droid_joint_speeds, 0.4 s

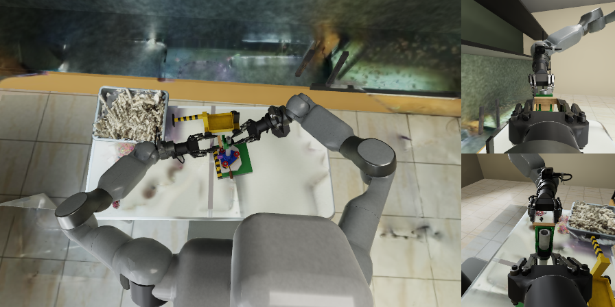R joints 19 62 -83 59 61 15 -64, 498 40 274, -27 77 -58, 94 34 1, 31. L joints 23 -35 41 -75 -62 -31 51, 476 105 305, 26 -96 -1, -96 -26 0, 49. Camera 70 47 1388, 32 0 -95, 5 -100 1

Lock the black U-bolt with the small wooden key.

[0.00, 0.00, 0.00, 0.00, 0.00, 0.00, 0.00, 1.00, 0.01, -0.01, -0.03, 0.01, 0.02, 0.01, 0.00, 0.93]
